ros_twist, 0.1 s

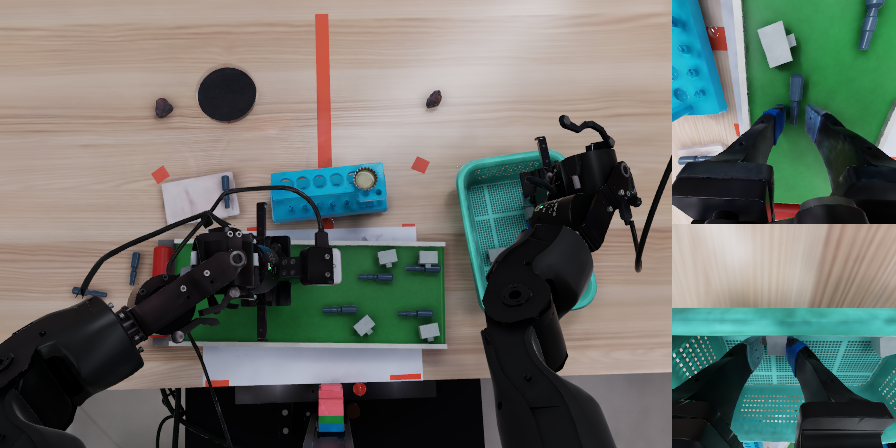R 309 -286 18, 0 1 -100, -99 -12 -1, 21. L 228 63 43, 0 -23 -97, -100 0 0, 18. Camera 159 3 856, 16 -2 -99, -3 -100 1

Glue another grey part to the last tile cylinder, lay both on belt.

right_twist: {linear: {x: -0.002, y: -0.009, z: 0.104}, angular: {x: -0.06, y: -0.03, z: 0.03}}
right_gripper: {position: 0.005}
left_twist: {linear: {x: 0.009, y: 0.007, z: -0.006}, angular: {x: 0.01, y: 0.00, z: 0.04}}
left_gripper: {position: 0.019}
